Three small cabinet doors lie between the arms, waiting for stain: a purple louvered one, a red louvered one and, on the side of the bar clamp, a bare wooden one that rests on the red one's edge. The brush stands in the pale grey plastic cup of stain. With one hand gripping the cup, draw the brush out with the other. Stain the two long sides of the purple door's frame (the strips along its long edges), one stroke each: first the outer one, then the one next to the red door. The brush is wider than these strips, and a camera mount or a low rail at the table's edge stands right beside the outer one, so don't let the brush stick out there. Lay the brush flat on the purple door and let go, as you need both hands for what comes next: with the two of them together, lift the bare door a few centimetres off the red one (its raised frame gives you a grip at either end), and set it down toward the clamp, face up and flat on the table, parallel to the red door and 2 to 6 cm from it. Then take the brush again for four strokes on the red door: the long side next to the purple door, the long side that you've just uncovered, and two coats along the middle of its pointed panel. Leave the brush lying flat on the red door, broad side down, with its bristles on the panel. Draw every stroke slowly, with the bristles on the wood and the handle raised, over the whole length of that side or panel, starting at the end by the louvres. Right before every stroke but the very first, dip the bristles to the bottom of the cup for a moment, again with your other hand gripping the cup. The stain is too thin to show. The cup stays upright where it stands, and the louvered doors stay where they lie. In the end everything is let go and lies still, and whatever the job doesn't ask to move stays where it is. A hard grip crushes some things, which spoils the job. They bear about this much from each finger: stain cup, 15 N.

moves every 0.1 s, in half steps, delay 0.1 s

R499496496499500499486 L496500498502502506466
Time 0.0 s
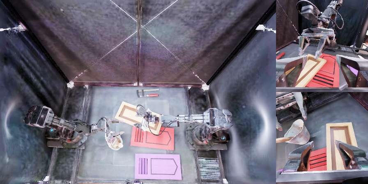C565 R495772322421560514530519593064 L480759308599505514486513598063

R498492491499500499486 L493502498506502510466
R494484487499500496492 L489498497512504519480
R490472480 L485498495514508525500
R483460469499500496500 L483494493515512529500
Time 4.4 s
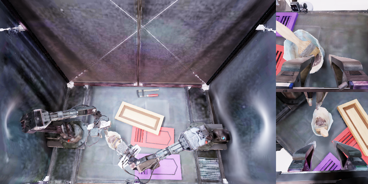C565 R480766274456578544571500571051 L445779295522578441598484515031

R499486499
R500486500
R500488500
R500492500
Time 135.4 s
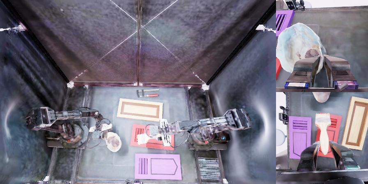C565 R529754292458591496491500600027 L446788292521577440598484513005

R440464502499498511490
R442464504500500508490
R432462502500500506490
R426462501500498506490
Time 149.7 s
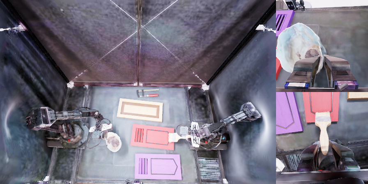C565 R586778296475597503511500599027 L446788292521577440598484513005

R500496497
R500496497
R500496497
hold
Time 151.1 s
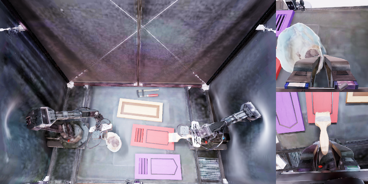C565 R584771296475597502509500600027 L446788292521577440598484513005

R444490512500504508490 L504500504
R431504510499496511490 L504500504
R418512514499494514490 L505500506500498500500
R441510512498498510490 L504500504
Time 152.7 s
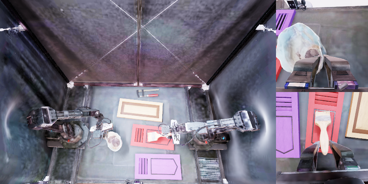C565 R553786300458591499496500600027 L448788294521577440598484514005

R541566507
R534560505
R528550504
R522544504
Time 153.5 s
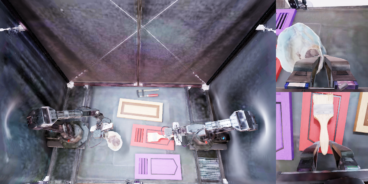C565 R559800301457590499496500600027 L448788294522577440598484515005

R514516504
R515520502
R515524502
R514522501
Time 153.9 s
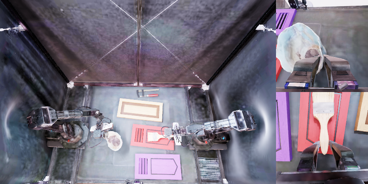C565 R559803301458591499496499600027 L448788294522577440598484515005

R514518501
R513512502
R513508502
R513506502
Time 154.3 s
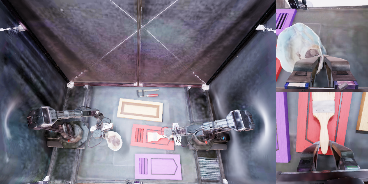C565 R559804301458591499496499600027 L448788294522577440598484515005

R513506502
R513506502
R510504502
R507500502
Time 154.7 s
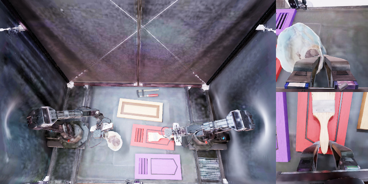C565 R560805301459591499497500600027 L448788294522577440598484515005

R501500501
hold
hold
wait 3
R500500500500500500521 L500500500500500500529
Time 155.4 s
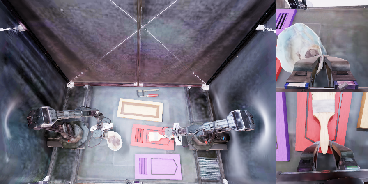C565 R561805301458591499497500600027 L448788294522577440598484515005

R500500500500500500521 L500500500500500500529
R500498500500500500514 L500500500500500500518
hold
hold
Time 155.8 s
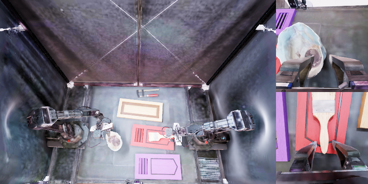C565 R561805301458591499497500600046 L448788294521577440598484515033

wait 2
R500482500 L498484504499502501500
R497464500 L497468508499506501500
R494438500 L496450517499506499500
R494420500 L495442521
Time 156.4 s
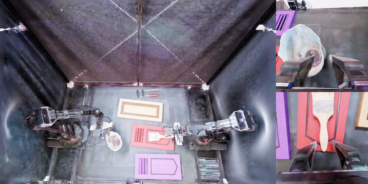C565 R562800301459591499498500600046 L447783295520576439598484512033

R494420500 L493432528497500497500
R493426498 L490426533498496494500
R496456498 L491442526498496494500
R496478498 L493462517
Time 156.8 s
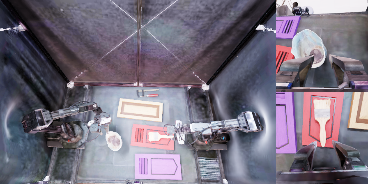C565 R562789301459591500498500600046 L446772301523575438597481513033

R493490498 L497478508
R493492498 L498482507500498500500
R490492498 L500482508
R493492498 L500482508
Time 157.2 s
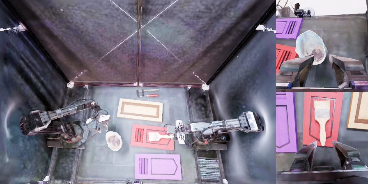C565 R562788301459591500498500600046 L446769302523575438597481513033

R496496498 L501486507500498497500
L500492503
L501494501
L503496500
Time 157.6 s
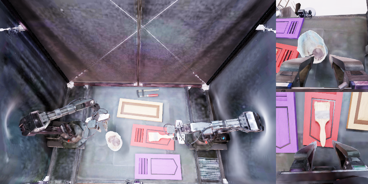C565 R561788301458591500498500600046 L445767303524575438597480514033

hold
hold
hold
hold
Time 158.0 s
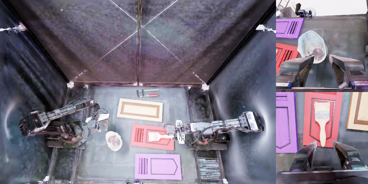C565 R561788301458591500498500600046 L445767303524574438597480514033

hold
hold
hold
hold
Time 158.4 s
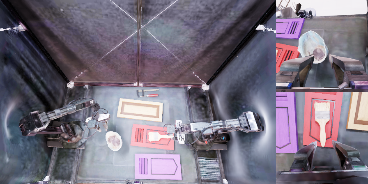C565 R561788301458591500498500600046 L446767303525574438597480514033

hold
hold
hold
hold
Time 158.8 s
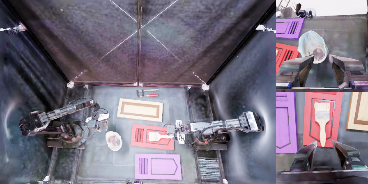C565 R561788301458591500498500600046 L446767303525574438597480514033

done
